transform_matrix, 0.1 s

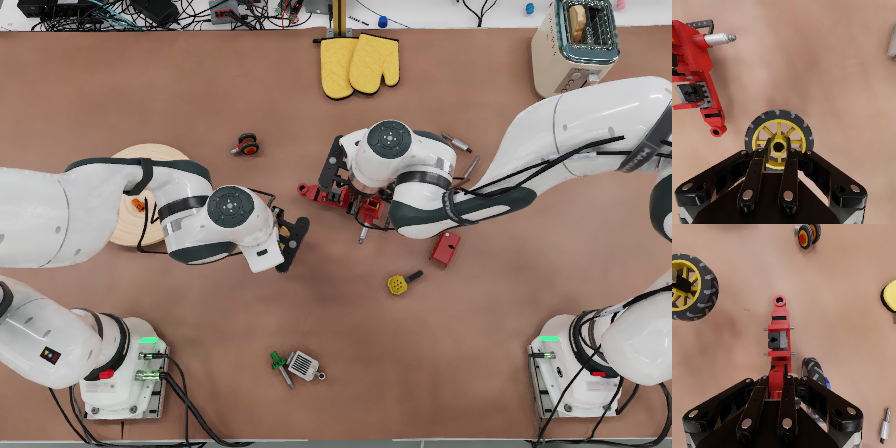R 339 -23 119, 17 12 -98, 93 -33 12, 17. L 232 175 107, 16 -3 -99, -89 42 -16, 27. Camera -84 15 1045, 36 1 -93, -1 -100 -1
right matrix: 0.312 0.935 0.169 0.339 0.934 -0.334 0.124 -0.023 0.173 0.119 -0.978 0.119; gripper: 0.017
left matrix: -0.417 -0.894 0.163 0.232 -0.908 0.417 -0.034 0.175 -0.038 -0.162 -0.986 0.107; gripper: 0.027

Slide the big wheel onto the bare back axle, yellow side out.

right matrix: 0.336 0.942 -0.018 0.374 0.909 -0.319 0.267 -0.020 0.246 -0.106 -0.963 0.154; gripper: 0.000
left matrix: -0.779 -0.558 0.286 0.238 -0.598 0.798 -0.074 0.127 -0.187 -0.229 -0.955 0.136; gripper: 0.000
